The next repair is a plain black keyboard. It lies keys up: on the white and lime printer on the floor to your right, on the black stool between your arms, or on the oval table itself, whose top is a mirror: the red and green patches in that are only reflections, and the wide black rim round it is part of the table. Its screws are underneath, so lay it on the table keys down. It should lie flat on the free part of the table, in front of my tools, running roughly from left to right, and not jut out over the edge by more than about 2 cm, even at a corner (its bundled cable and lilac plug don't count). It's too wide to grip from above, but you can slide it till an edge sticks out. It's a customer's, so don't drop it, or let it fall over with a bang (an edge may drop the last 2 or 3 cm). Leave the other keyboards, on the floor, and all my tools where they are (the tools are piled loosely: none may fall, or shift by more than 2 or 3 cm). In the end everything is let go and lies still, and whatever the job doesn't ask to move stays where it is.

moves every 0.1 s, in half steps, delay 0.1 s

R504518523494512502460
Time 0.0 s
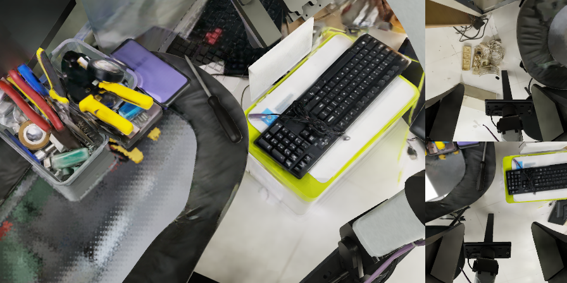C566 R521629350469587539578500562087 L383628237471589535577500564087

R510538546488526505460
R508544550487528506460
R511560548487530506460
R512568539490528506460
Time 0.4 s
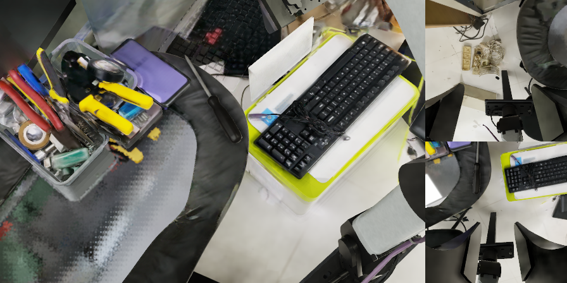C566 R523635355473589537584502555033 L383628237471589535577500564087

R516574538490530506477
R511550532495524507500
R512548529498524504500
R513560525497524503500
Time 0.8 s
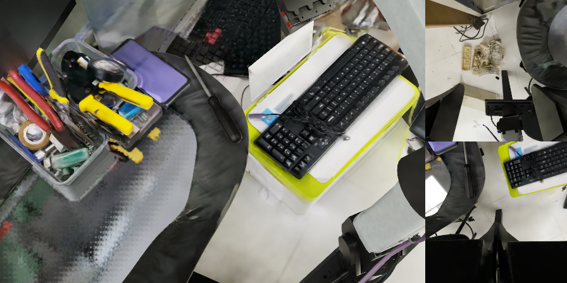C566 R526646359477591534590506544000 L383628237471589535577500564087

R522578523494526500500
R520556520498522501500
R518552524501522502500
R519556526501524502500
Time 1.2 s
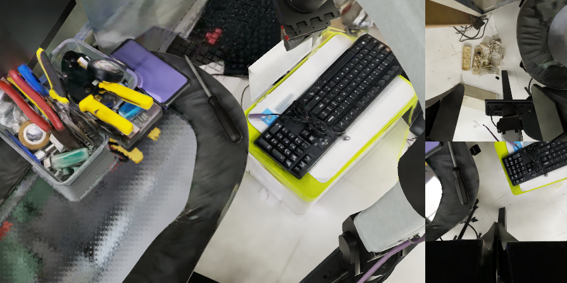C566 R529658361481593531593507536000 L383628237471589535577501564087

R525574523497528500500
R521556519499524498500
R519558526499526498500
R520566530497528500500
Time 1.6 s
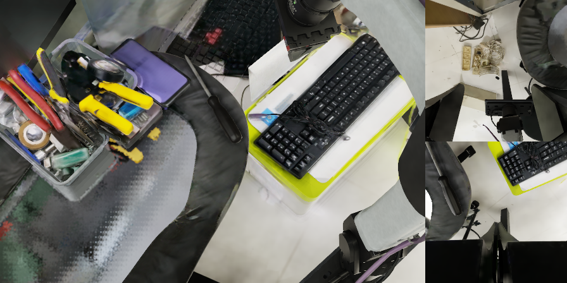C566 R532667362485594531596507527000 L383628237471589535577501564087

R526584531494532500500
R522568523494526500500
R519564529497528503500
R518564537498530504500
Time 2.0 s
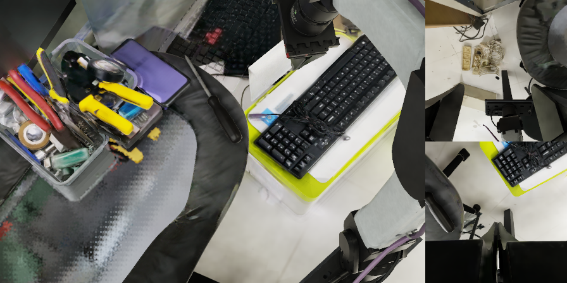C566 R535678366489595529599506515000 L383628237471589535577501564087

R525580542495536504500
R520566530494530502500
R518564534494530505500
R518562543495532507500
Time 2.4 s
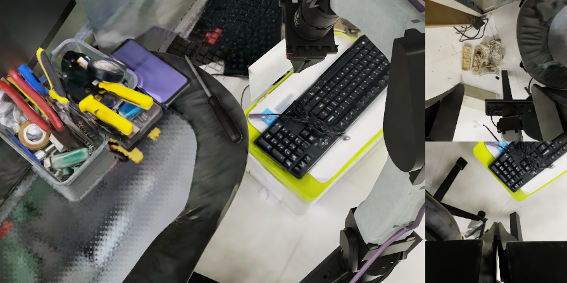C566 R538689371492596527600508502000 L383628237471589535577501564087

R523574549494536508500
R516558538495530507500
R514550545498530507500
R512548555499530508500
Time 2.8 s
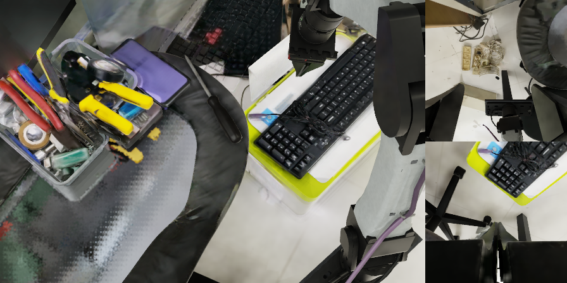C566 R542700375494597524599509487000 L383628237471589535577501564087

R517560564498534510500
R514548551499528508500
R511546551501528510500
R511546556500530513500
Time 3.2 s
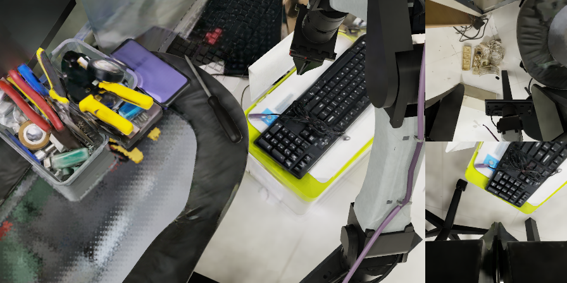C566 R545709381496597522596510475000 L383628237471589535577501564087

R515558568499532514500
R513548549497526513500
R512550545497526513500
R509552548499526514500
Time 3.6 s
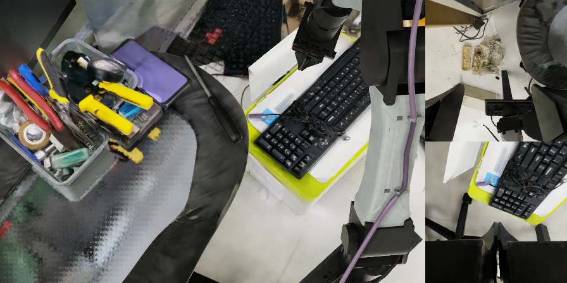C566 R548717389496597522592513463000 L383628237471589535577501564087

R512564558500530516500
R512554542497524513500
R512556537496524514500
R512558542497524515500
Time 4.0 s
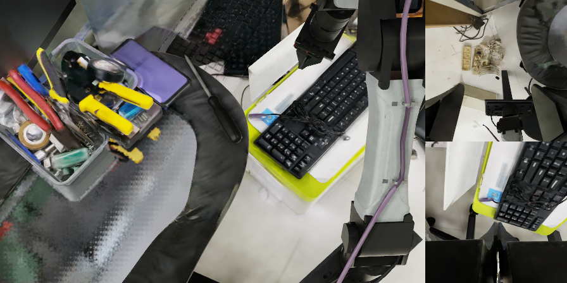C566 R550727395495597522587515453000 L383628237471589535577501564087

R514570551499526517500
R511560535497522513500
R510562528496522514500
R509562529496522514500
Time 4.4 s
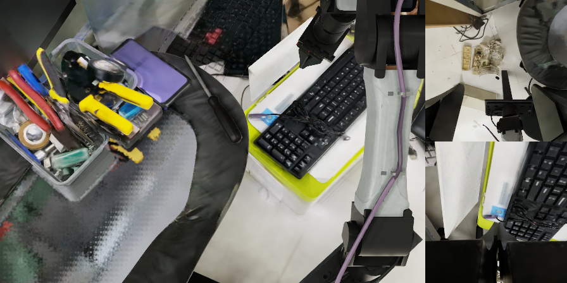C566 R553736402493597522581518444000 L383628237471589535577501564087

R510568536499522514500
R511564525497520513500
R506558513496516511500
R500546513498514510500
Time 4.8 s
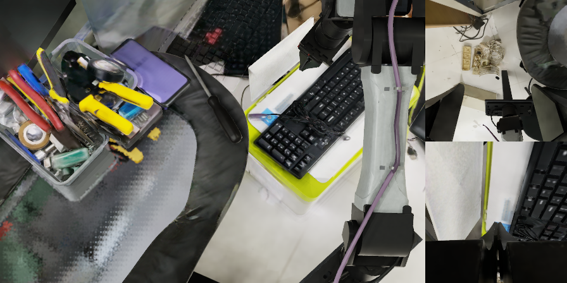C566 R556747406492597522575521437000 L383628237471589535577501564087

R497538515499510511500
R496534511498510510500
R498532507498508510500
R500530503496508508500
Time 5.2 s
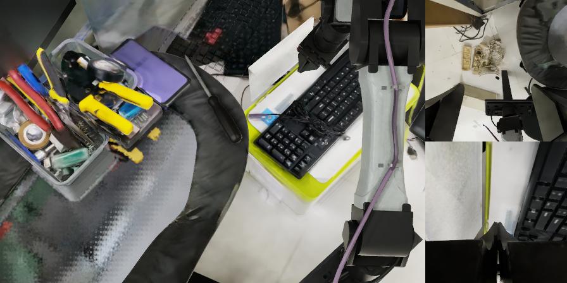C566 R556751408491597522573522435000 L383628237471589535577501564087

R500530503498508507500
R500530503498508507500
R500530503498506507500
R498524501496506508500
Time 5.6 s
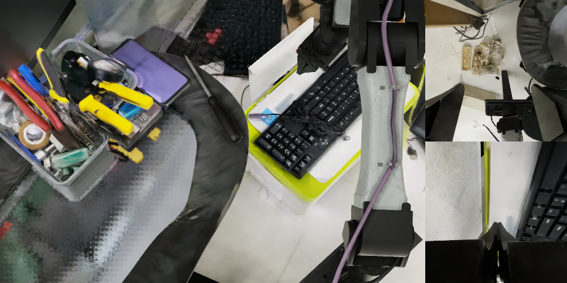C566 R556755409490597523571523434000 L383628237471589535577501564087

R500518500498506507500
R499512498497506505500
R500512497497506505500
R499512496495504507500
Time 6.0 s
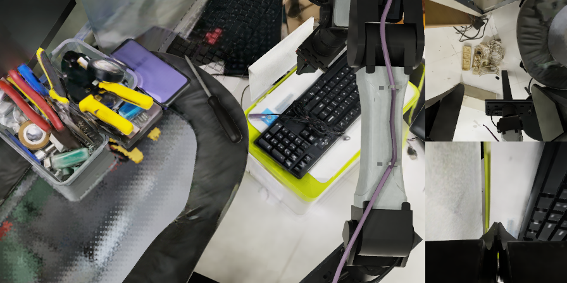C566 R556756409490597523571523433000 L383628237471589535577501564087

R499512496495504507500
R499512493495504507500
R499508490495502504500
R499504493
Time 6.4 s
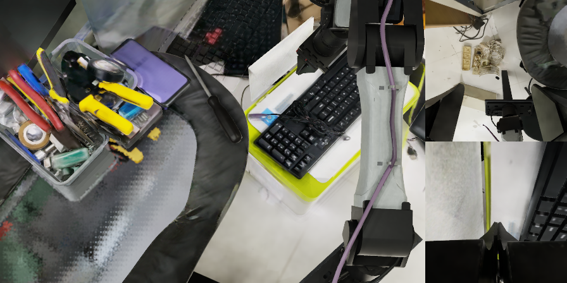C566 R556757410489597523569525432000 L383628237471589535577501564087

R498502494
R498502494
R499502496
R499502496
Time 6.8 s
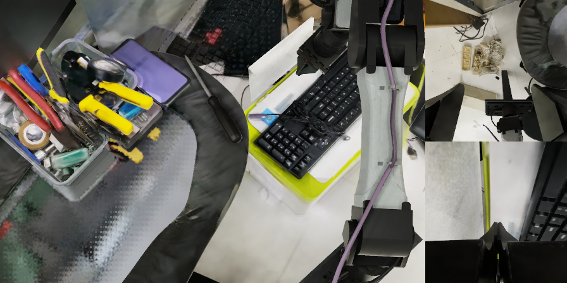C566 R556757410488597523569525432000 L383628237471589535577501564087

R499500496
hold
hold
hold
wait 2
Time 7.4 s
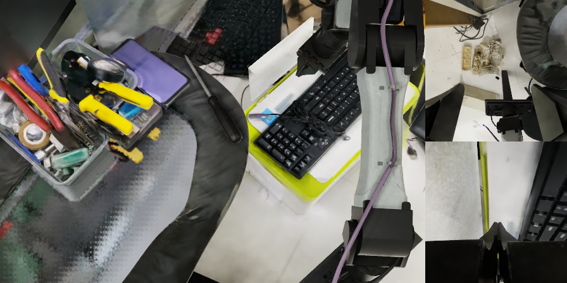C566 R556758409488597522569524432000 L383628237471589535577501564087

hold
R501504502
R504510502
R504516502
R506520500
R508524501
R508516504
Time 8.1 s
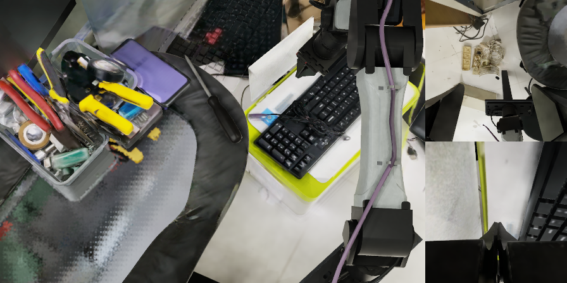C566 R556759409488597521569524431000 L383628237471589535577501564087

R509516505
R512514505
R514518507
R514520507
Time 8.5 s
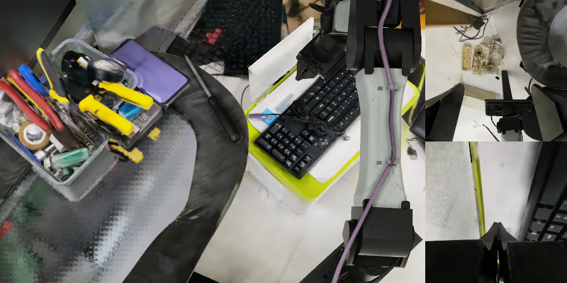C566 R556762408488597521568523431000 L383628237471589535577501564087

R514522507504500499500
R509516508
R509514508
R512514508507500499500
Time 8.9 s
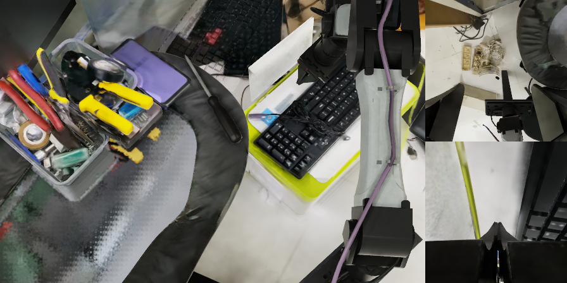C566 R557764407488597519568522430000 L383628237471589535577501564087

R515512506507500499500
R520510502507498499500
R520510496
R516512492
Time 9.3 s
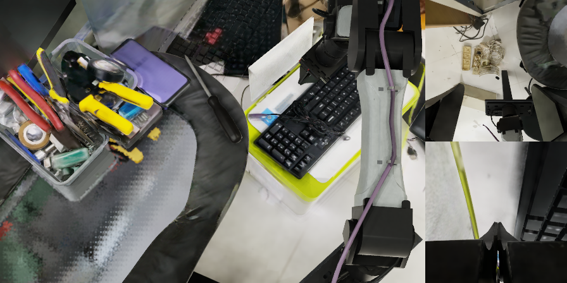C566 R559765408488597520567523430000 L383628237471589535577501564087

R515512487
R514512488504496499500
R514510488504496499500
R516508492504496499500
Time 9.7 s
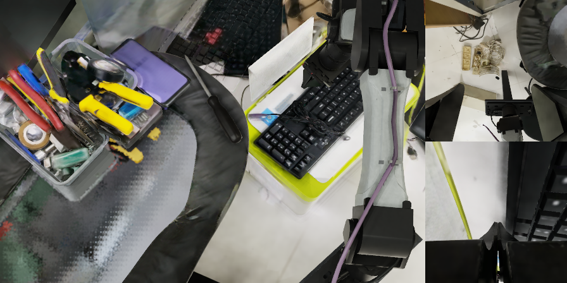C566 R560766406488597520567523429000 L383628237471589535577501564087

R520510486506496498500
R523510484505496496500
R500500500500500500500
R500500500500500500500
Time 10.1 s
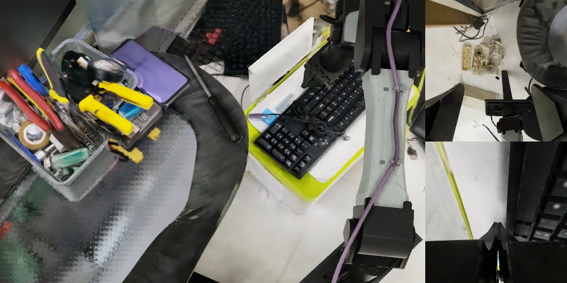C566 R560766406484596522566527430000 L383628237471589535577501564087

hold
R503502497
R503504497
R506500498499498493500
R507498499500496487500
R512498495501496489500
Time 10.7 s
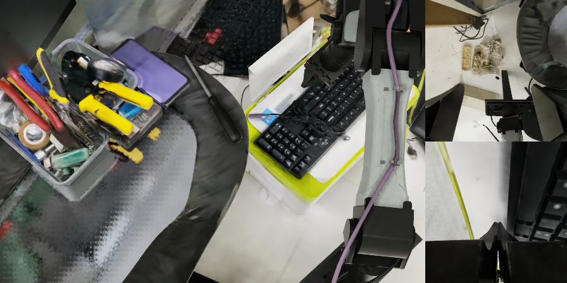C566 R560766406485596522566527430000 L383628237471589535577501564087

R515498490501498492500
R520498486501498492500
R521498482501496492500
R523498478498496491500
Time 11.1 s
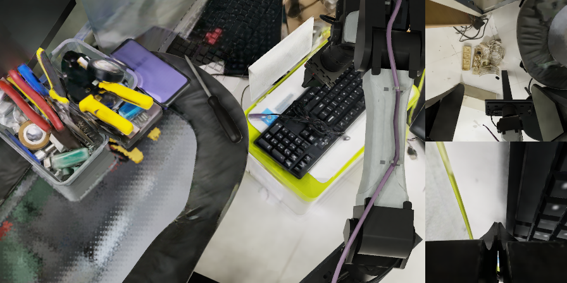C566 R560766406485596523566527430000 L383628237471589535577501564087

R526500475498496491500
R530500470496496493500
R533500467496496493500
R536500465495496491500
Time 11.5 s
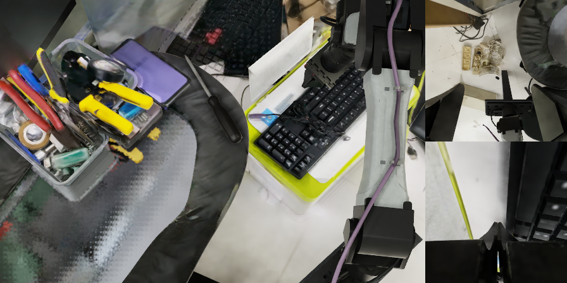C566 R560766406485596525566529431000 L383628237471589535577501564087

R540502461494498490500
R545502460494498490500
R548504457494498490500
R551504458493498488500
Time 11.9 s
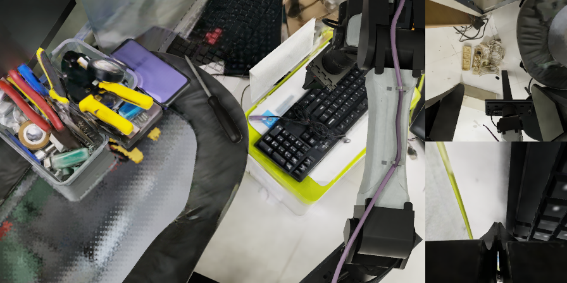C566 R561766405483595525567530432000 L383628237471589535577501564087

R551506458491498486500
R555506454490500485500
R560506450489500483500
R563506445487500485500
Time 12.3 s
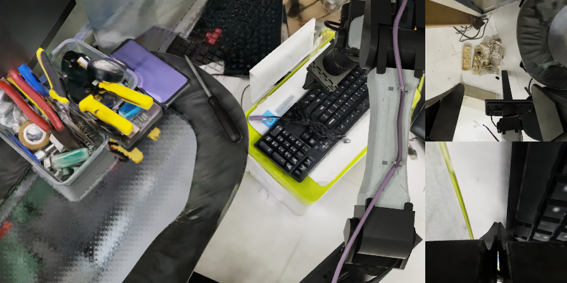C566 R561765405481594528566533433000 L383628237471589535577501564087

R566506442486500483500
R568506441486500483500
R500500500500500500500
R500500500
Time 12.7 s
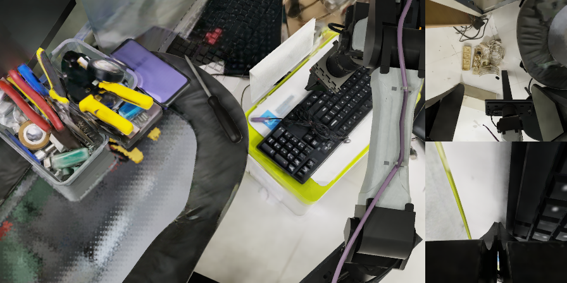C566 R562765404480594529566535433000 L383628237471589535577501564087

R504500499
R506502498
R506502498
R504480499
R503458500
R500428479499502496500
R497398456496502493500
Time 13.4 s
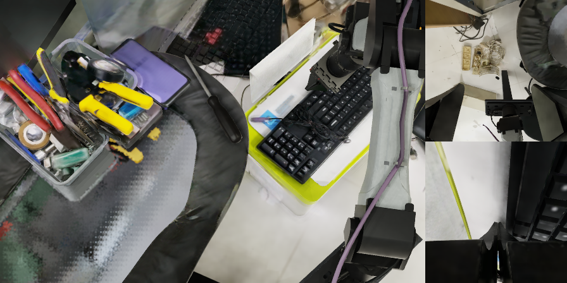C566 R562765403480594529566534433000 L383628237471589535577501564087

R491396437497502490500
R490414435497502487500
R488436439500504487500
R475458442501502483500
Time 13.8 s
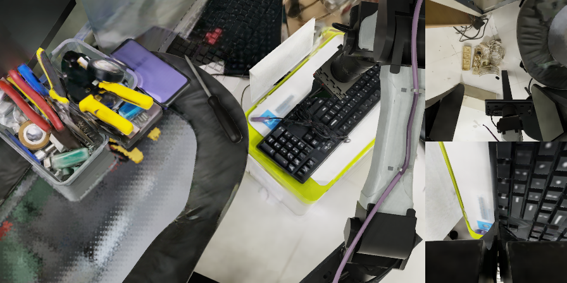C566 R561753390483596522566528430000 L383628237471589535577501564087

R465466449505502481500
R462468464509502479500
R455472478509502479500
R452476486509504479500
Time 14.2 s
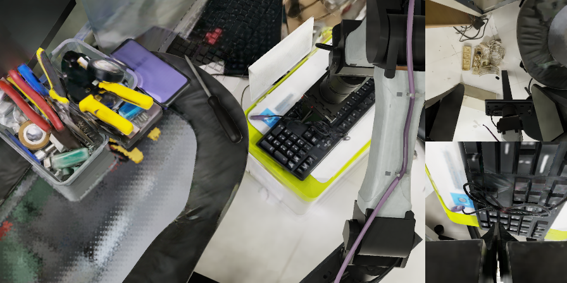C566 R555752376488598515568519429000 L383628237471589535577501564087

R447482487509504479500
R447482477507504481500
R450482469507504481500
R455480468506506482500
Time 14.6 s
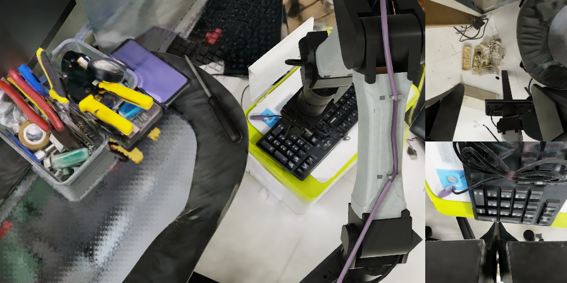C566 R544753367497599510571510431000 L383628237471589535577501564087

R464478463507506481500
R472478463509506482500
R482478463508506485500
R488480476511508488500
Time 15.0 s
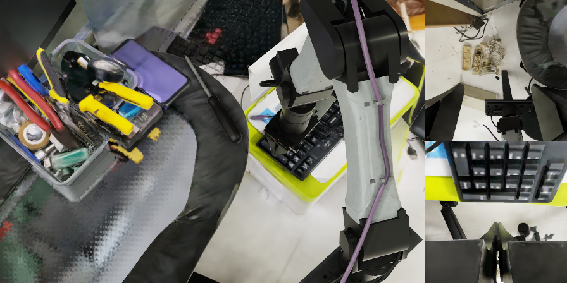C566 R538753357504600506573502431000 L383628237471589535577501564087

R493486488512506490500
R495490497512506493500
R496492501513504494500
R498492501512504495500
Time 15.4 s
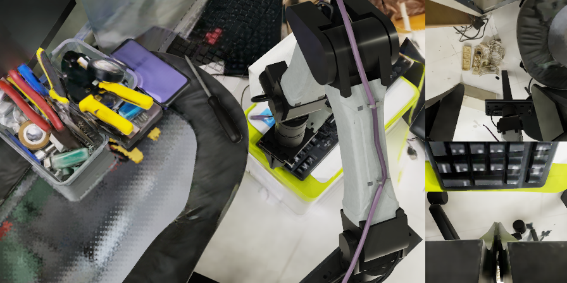C566 R536754350509599505572497430000 L383628237471589535577501564087

R499494498512502495500
R499494498512502495500
R499496498509500495500
R499496498509500495500
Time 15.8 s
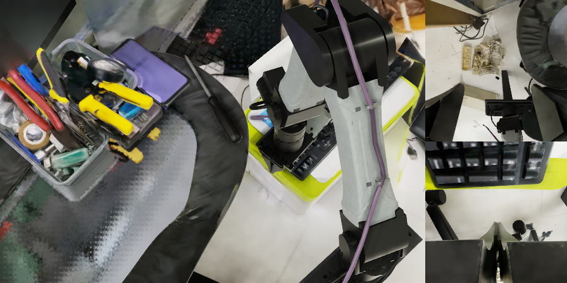C566 R536755347510599505571497430000 L383628237471589535577501564087

R500496500509500495500
R503496500507500496500
R504496502507502496500
R504496505507502496500
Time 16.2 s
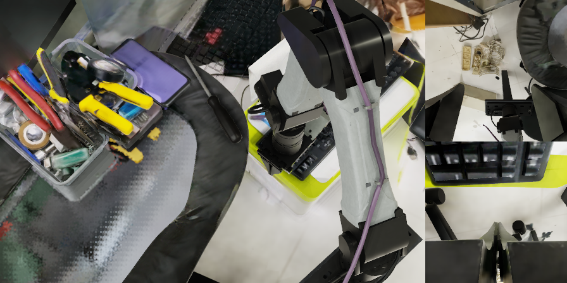C566 R536755347511599506571497430000 L383628237471589535577501564087

R504494502507500496500
R504494502506500495500
R503494503505500496500
R499494511506500498500
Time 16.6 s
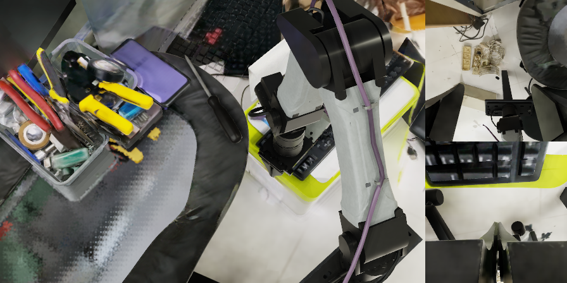C566 R536755346512599507571496430000 L383628237471589535577501564087

R498492510
R498492510
R498494507
R497494505
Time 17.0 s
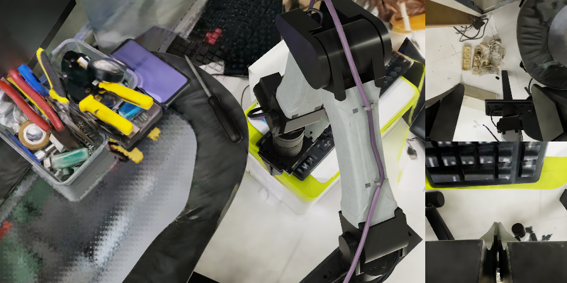C566 R536755347513599509571497429000 L383628237471589535577501564087

hold
hold
hold
hold
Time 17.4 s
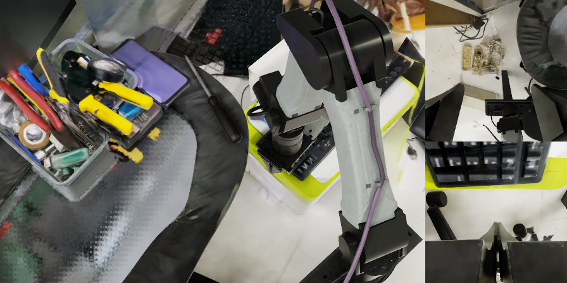C566 R536754347513599510571498429000 L383628237471589535577501564087

hold
R500506500498500501540
R500512503498500501540
R498518504498498501540
R498522507498498501540
R498522507498498501540
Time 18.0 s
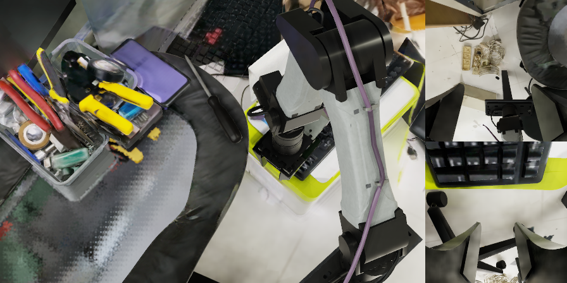C566 R536754348513599510571498429052 L383628237471589535577501564087

R498528504497498500526
R499534498497498500508
R500538497
R502538499494496500500
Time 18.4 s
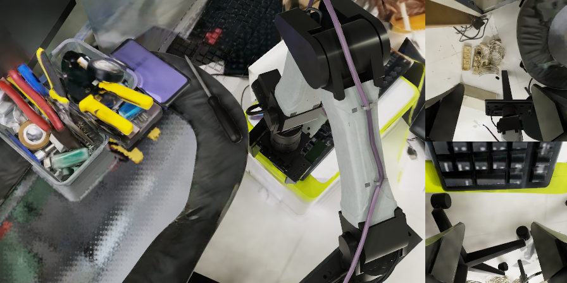C566 R535755349512599511571499429086 L383628237471589535577501564087

R500532500
R498530501
R500532497497496500500
R502536496494494500500
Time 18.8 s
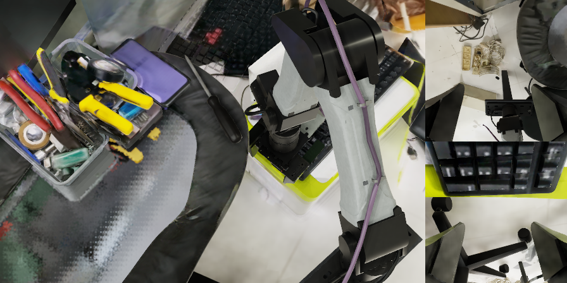C566 R535758351512599511571500429086 L383628237471589535577501564087

R502538496494494500500
R500534497494494500500
R503532497497494500500
R506534495494494500500
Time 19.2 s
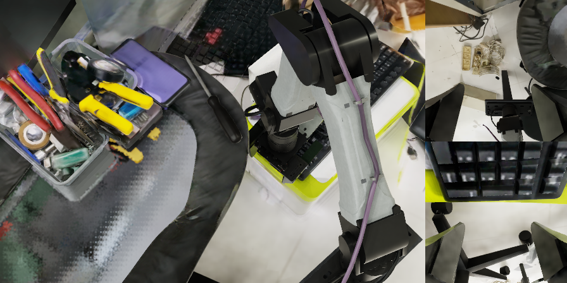C566 R535760352512599511571499429086 L383628237471589535577501564087

R508532494494494500500
R510530497494494500500
R516526500494494500500
R517524501494494500500
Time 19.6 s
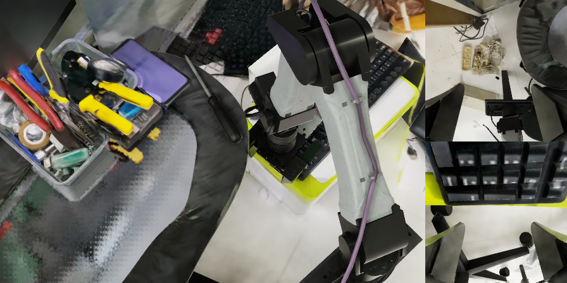C566 R534762352512599512571499430086 L383628237471589535577501564087

R521524503494496500500
R523524499494496500500
R524522498493496498500
R524522498492494499500
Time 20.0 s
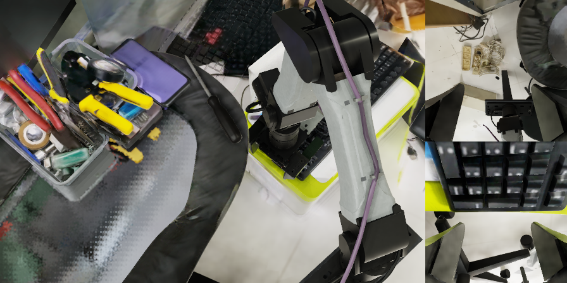C566 R536762354512598513571500430086 L383628237471589535577501564087

R523522499492494499500
R523522496492494499500
R524524491490494498500
R525524489490494498500
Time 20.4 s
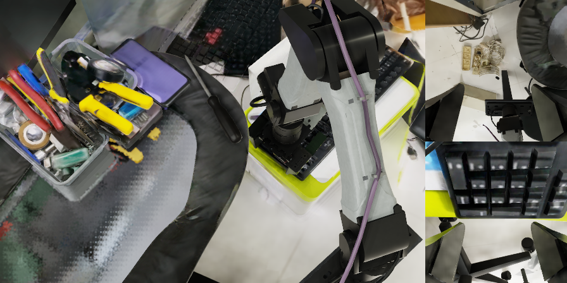C566 R537761357511598514571502430086 L383628237471589535577501564087

R530524496490496498500
R533524499492496496500
R535524502492496494500
R539524506494494492500
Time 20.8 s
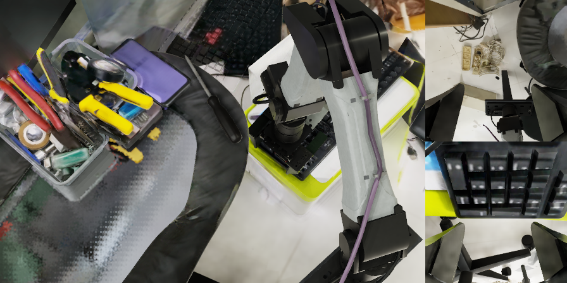C566 R537761357508599512571502430086 L383628237471589535577501564087

R545524510495494491500
R548524514497494490500
R551524517498494488500
R554524520500494487500
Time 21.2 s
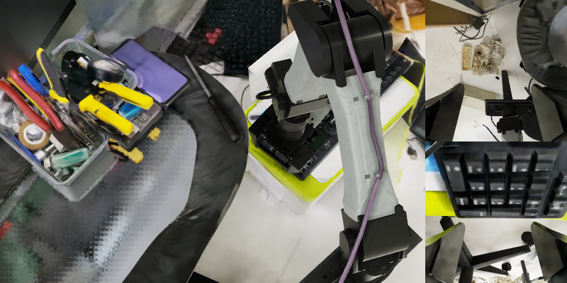C566 R538761357506599508571502429086 L383628237471589535577501564087

R558526522501494483500
R562526527503494482500
R564526530505492481500
R568526534506492479500
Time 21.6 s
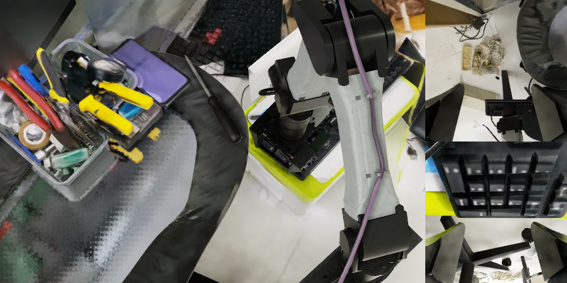C566 R538761357503600506571502429086 L383628237471589535577501564087

R572526539508492478500
R574526542509492477500
R500500500500500500500
R500500500
